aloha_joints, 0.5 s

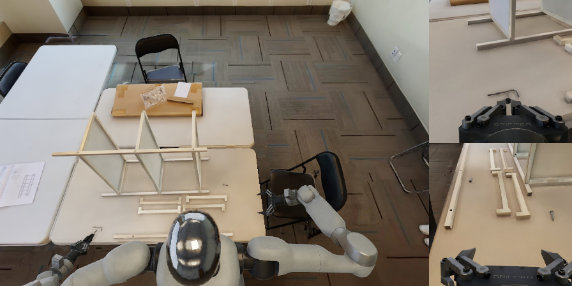R joints -29 1 -39 97 43 15 -58, 318 -299 111, 8 76 -64, 100 -10 0, 102. L joints -21 26 127 -70 -81 -45 43, 171 633 21, 81 -23 -53, -28 -96 -1, 9. Camera -97 -46 1387, 55 -1 -84, -1 -100 1
[-0.371, 0.446, 2.220, -1.219, -1.411, -0.780, 0.751, 0.09, -0.513, 0.025, -0.684, 1.701, 0.743, 0.268, -1.021, 1.00]

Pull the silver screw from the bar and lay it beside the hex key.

[-0.431, 0.466, 2.241, -1.201, -1.379, -0.758, 0.756, 0.00, -0.513, 0.025, -0.684, 1.701, 0.743, 0.268, -1.021, 1.00]
